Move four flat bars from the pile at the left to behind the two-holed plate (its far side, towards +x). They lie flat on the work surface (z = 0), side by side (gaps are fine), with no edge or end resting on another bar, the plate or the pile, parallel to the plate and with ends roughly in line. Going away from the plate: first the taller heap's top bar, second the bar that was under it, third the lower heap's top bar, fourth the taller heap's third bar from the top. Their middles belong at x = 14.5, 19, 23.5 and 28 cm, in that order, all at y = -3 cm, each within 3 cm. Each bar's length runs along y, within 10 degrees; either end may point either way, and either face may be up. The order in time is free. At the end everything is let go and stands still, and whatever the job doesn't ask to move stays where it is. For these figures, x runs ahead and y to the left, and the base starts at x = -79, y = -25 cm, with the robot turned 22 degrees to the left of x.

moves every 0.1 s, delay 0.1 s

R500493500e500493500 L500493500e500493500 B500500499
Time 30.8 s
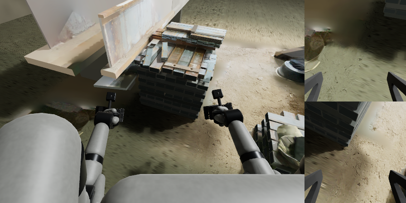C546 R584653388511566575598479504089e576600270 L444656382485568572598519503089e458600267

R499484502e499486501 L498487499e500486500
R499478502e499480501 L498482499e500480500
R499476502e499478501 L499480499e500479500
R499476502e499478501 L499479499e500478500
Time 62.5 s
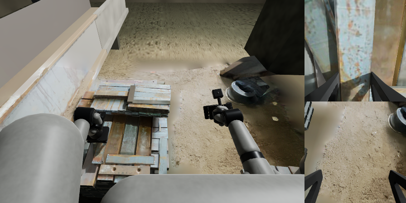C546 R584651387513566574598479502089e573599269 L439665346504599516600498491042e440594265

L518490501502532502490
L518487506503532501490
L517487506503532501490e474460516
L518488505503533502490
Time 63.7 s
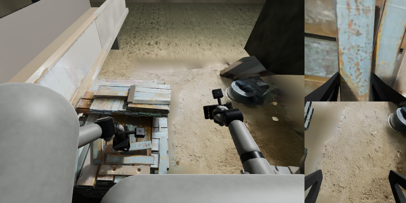C546 R584651387513566574598479502089e573599269 L469666339518598500507499400042e423567276

L509506505501510500490
L505508505501503499490
L501507504
L502505504
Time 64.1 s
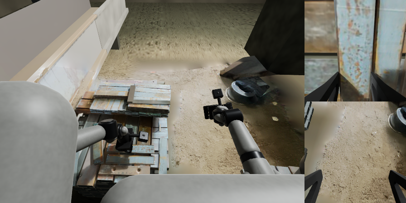C546 R584651387513566574598479502089e573599269 L472671338518598497496498400042e426569278

L501500506
L502496508
L502495507
L501495507
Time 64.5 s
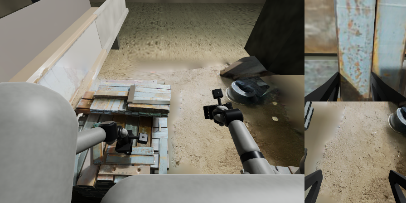C546 R584651387513566574598479502089e573599269 L472673338517598497496498400042e426570278

L501495507
L501495507
L501496505
L501496504
L500497503
L500497502
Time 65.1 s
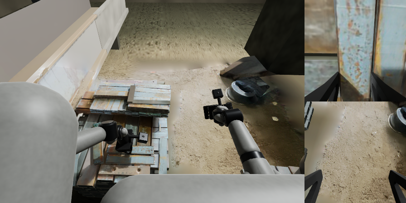C546 R584651387513566574598479502089e573599269 L472672339518598498496499400042e427570278

L500498502
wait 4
L500502498
L500505497
L500507496
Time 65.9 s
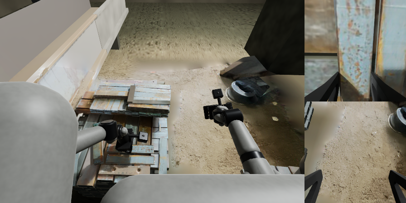C546 R584651387513566574598479502089e573599269 L472672340518598499496500400042e427570278

L500509494
L500508493
L499506493
L499504494499500500514
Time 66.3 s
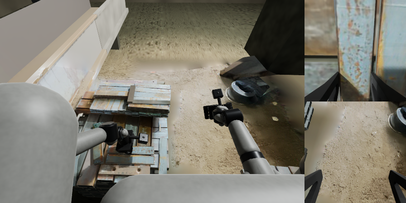C546 R584651387513566574598479502089e573599269 L472674339518598499496500400042e427571278

L499504493499500501505
L499504493
L500505492
L500505492
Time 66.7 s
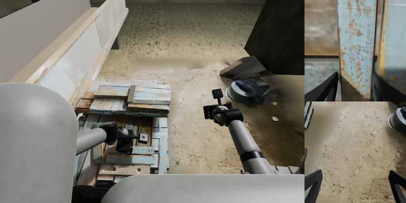C546 R584651387513566574598479502089e573599269 L472674340518598500495501400046e427571278

L500505491
L499503493
L499496494
L499488496
L490479500499490500512
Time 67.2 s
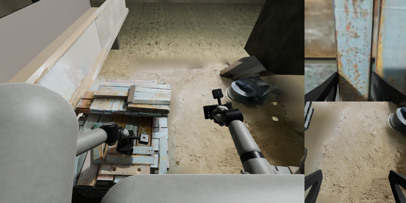C546 R584651387513566574598479502089e573599269 L473673339518598500495501400046e427570278

L479473504499480501512
L462473508500468503507
L454475508499459503500
L451480500498459502500
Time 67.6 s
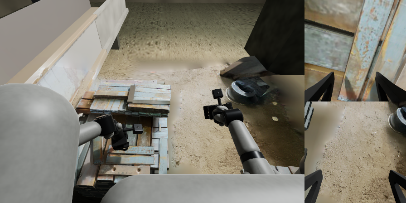C546 R584651387513566574598479502089e573599269 L463663342515599506530501405057e422567275

L454483494498462500500
L455486489499465499500
L455487487499467499500
L456491480499470499500
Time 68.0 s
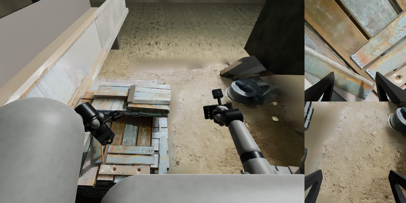C546 R584651387513566574598479502089e573599269 L444654343511598514576501435057e417568267

L457493478500473498500
L457496472501476497500
L457497469502477498500
L459500465503480498500
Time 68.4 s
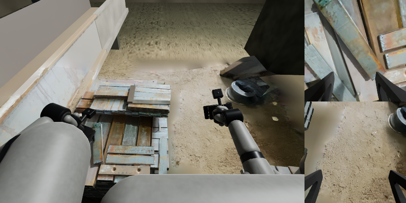C546 R584651387513566574598479502089e573599269 L424648338506597522596501470057e415572253

L461502462504483497500
L471505466503488498500
L481505474503493498500
L496503488502497497500
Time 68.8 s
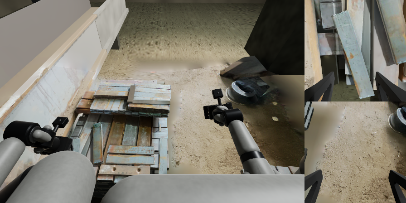C546 R584651387513566574598479502089e573599269 L406648325500596530600502493057e416577237

L501501495
L504499500
L504499501
L504499501
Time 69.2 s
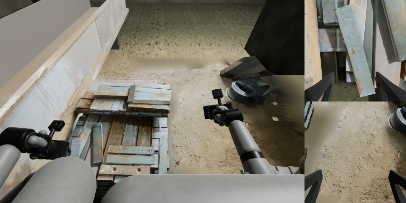C546 R584651387513566574598479502089e573599269 L405648323500595530600501495057e417577234

L504499501
L503499501
L502498501
hold
hold
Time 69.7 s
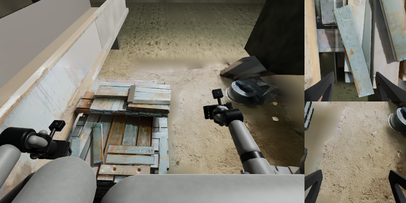C546 R584651387513566574598479502089e573599269 L406648324501595530600500495057e418578235

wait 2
L500509501500495500500
L500518503499489500500
L499529502496484499500
L496534503494482499500
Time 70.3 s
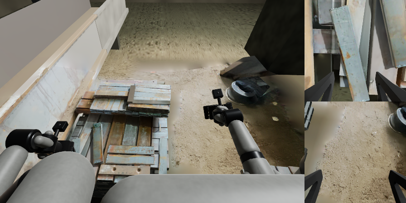C546 R584651387513566574598479502089e573599269 L408655325499596528600499507057e421583238

L498532505494487499500
L497529505494491500500
L495522503496495501500
L496517502497497501500e509506514
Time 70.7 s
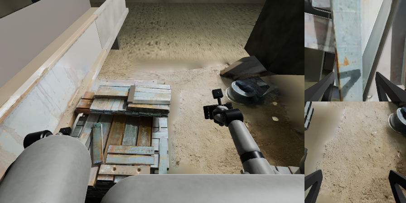C546 R584651387513566574598479502089e573599269 L408667326498598520598498520057e427589246

L496512500e508505508
L500509499
L499507498
L498507497
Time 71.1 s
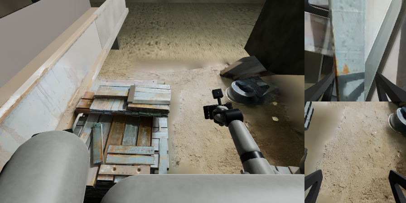C546 R584651387513566574598479502089e573599269 L407671326496598518598499522057e429591249

L498503499
L498501498
L498501498
L498501498
L497501498
L498501498
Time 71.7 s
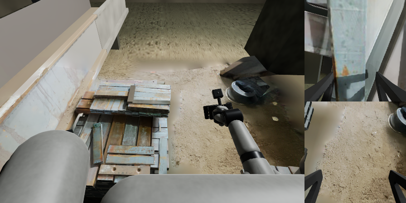C546 R584651387513566574598479502089e573599269 L407672326496598518598499522057e429591249

L498501498
hold
hold
hold
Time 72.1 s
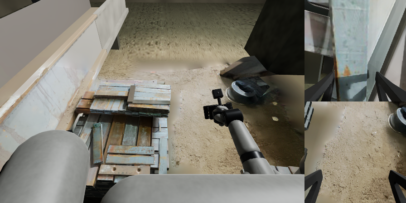C546 R584651387513566574598479502089e573599269 L407672326496598518598500522057e429591249

hold
L500499500500500500468
L500499500500500500468
L501499500500500499482
L501499500500500499485
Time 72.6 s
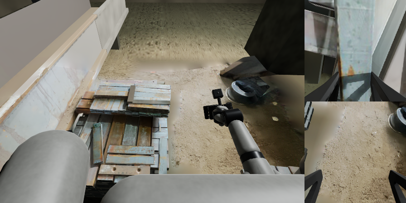C546 R584651387513566574598479502089e573599269 L407672326496598518598500522042e429591249

L501499500500500499485
L501499500500500500485
L501490500
L500481500
L499476501
L495471507
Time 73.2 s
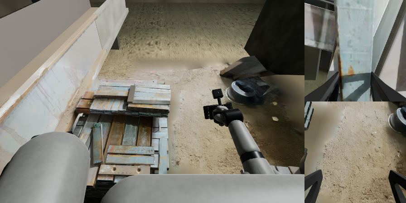C546 R584651387513566574598479502089e573599269 L409671323499599516597498522042e429591248

L502476512502507502490
L512483514502513502490
L526488517501523501490e481481505
L532487523502530502490
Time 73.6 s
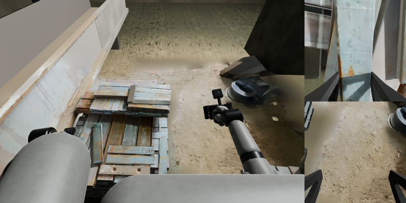C546 R584651387513566574598479502089e573599269 L415666325502599515600497504042e425586249

L532485526503532502490
L529484529504532503490
L528484531504531503490
L531485532505531502490
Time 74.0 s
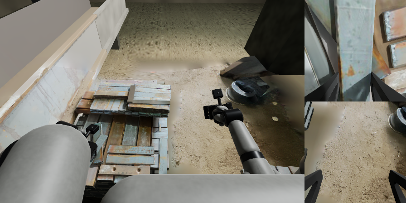C546 R584651387513566574598479502089e573599269 L430666330509599512593496464042e418577255

L532486532505531501490
L531486531504531502490
L531487532504530502490
L537487534505531500490
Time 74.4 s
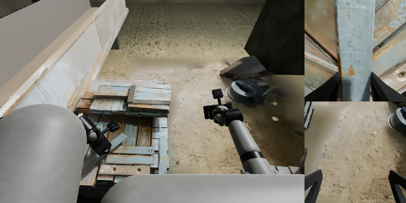C546 R584651387513566574598479502089e573599269 L446665337514599507564496423042e419570267

L540487534504531500490
L541487533504531500490
L542491533504531499490
L541496531504531499490
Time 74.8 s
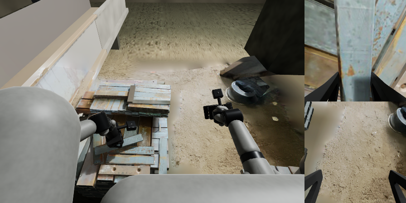C546 R584651387513566574598479502089e573599269 L461665344517599501528497404042e423568276

L534501526503524499490
L527504521503518499490
L515505515503509500490
L507506510503503500490
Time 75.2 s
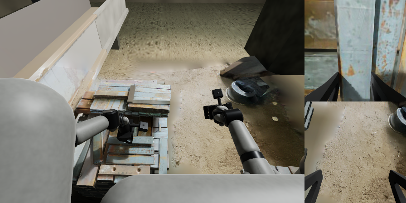C546 R584651387513566574598479502089e573599269 L473669350518598497496497400042e431571283

L502505508
L504503509
L502497511503499499490
L504494510503500499490
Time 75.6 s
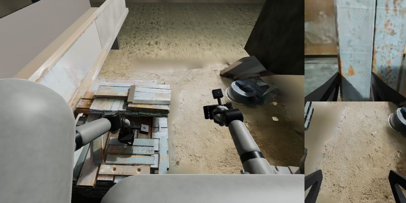C546 R584651387513566574598479502089e573599269 L473673350517598496495497400042e433573284

L502494509
L501494509
L502494509
L502494509
L501495508
L501495506
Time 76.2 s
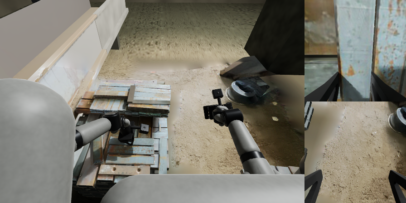C546 R584651387513566574598479502089e573599269 L473673351517598497495498400042e434573284

L501496504
L500497503
L500497503
L501497503
L501498501
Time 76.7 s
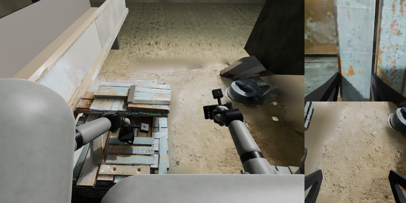C546 R584651387513566574598479502089e573599269 L473672352517598498495499400042e434573284

hold
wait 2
L500502498
L500505496
L500507495
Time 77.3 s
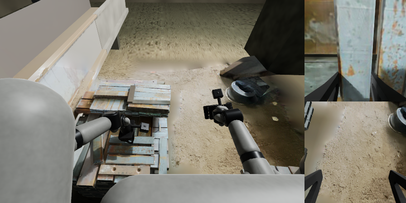C546 R584651387513566574598479502089e573599269 L473672352517598499495500400042e434573284

L500509494
L499508494
L498506494
L498504495499499500514
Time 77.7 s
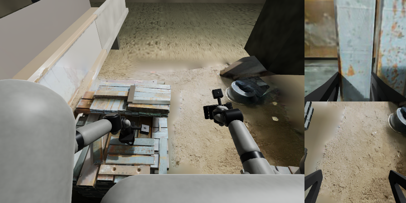C546 R584651387513566574598479502089e573599269 L473674351517598499495500400042e434574284

L499504495499499500505
L499504494
L499505492
L499505492
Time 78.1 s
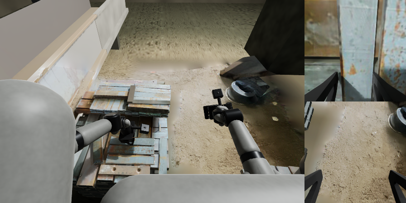C546 R584651387513566574598479502089e573599269 L473674352518598500495501400046e434574284

L499505492
L499504493
L499496495
L499488496
L493478497499493500512
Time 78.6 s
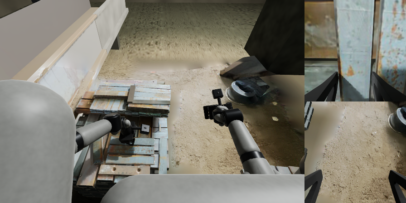C546 R584651387513566574598479502089e573599269 L474673351518598500495501400046e433574283

L484472499499485500512
L473471500500475500507
L467473501500467499500
L464477498500465499500
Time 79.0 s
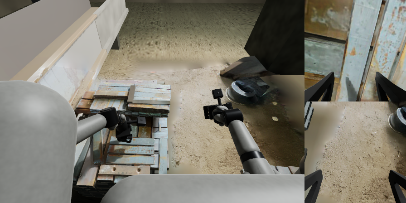C546 R584651387513566574598479502089e573599269 L468662352520598505522500403057e427570280

L467483493500467499500
L469486491500468498500
L469486491500468498500
L469488490500469498500
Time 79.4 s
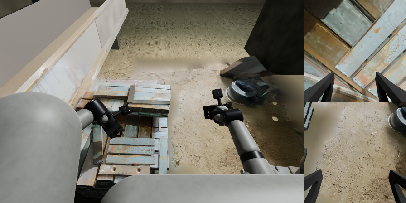C546 R584651387513566574598479502089e573599269 L455653352517597517567501425057e422571272

L472491489500470497500
L473495488500471497500
L477497488501472497500
L479499488502473497500
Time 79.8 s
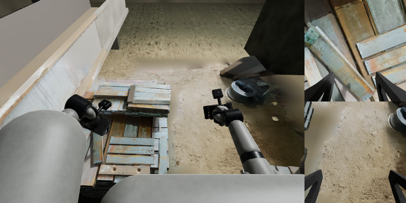C546 R584651387513566574598479502089e573599269 L439647351509596526592502462057e424581263

L479499489502474497500
L485501491501480497500
L490500494502485497500
L497500497501492498500
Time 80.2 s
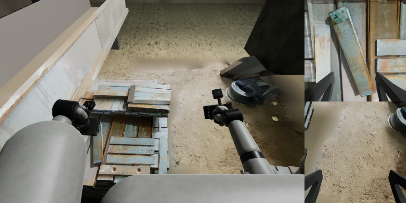C546 R584651387513566574598479502089e573599269 L429646348501595531600501494057e434593257

L501500498
L503500500e497497500
Le496496500
hold
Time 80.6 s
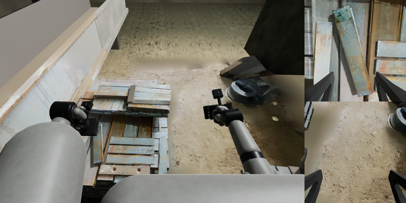C546 R584651387513566574598479502089e573599269 L430645347501595532600499499057e436595257

hold
hold
hold
hold
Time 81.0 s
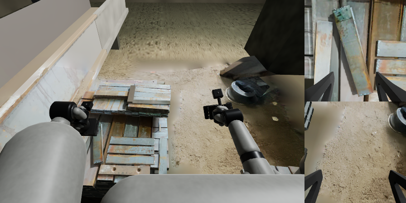C546 R584651387513566574598479502089e573599269 L429645347500595531600500499057e436594257

hold
hold
hold
hold
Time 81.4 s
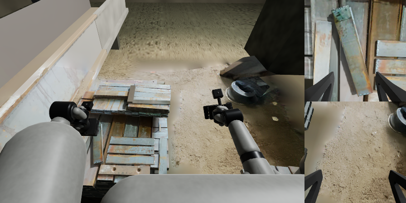C546 R584651387513566574598479502089e573599269 L430645347501595531600499499057e436594257

L500509501499495500500
L499518503498489500500
L502529505497485499500
L502534506495483498500
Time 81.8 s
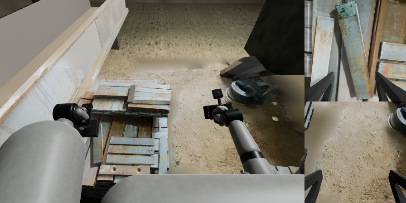C546 R584651387513566574598479502089e573599269 L429651347497596529600500509057e441596260

L502533506494487498500
L501528506495491498500
L500520505496495499500
L501516503497497499500
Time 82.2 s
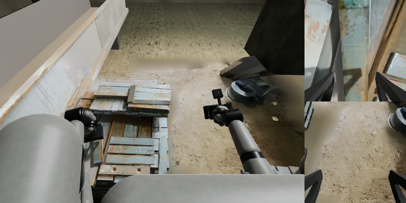C546 R584651387513566574598479502089e573599269 L429665349496598520597499525057e450598268

L500510502e508499508
L501507501e508500504
L504506501
L501505500
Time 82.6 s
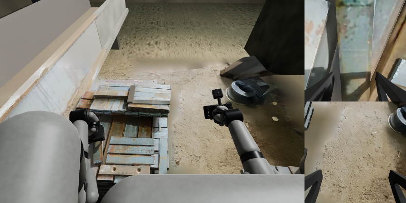C546 R584651387513566574598479502089e573599269 L429670349495598518596500526057e452598271

hold
hold
hold
hold
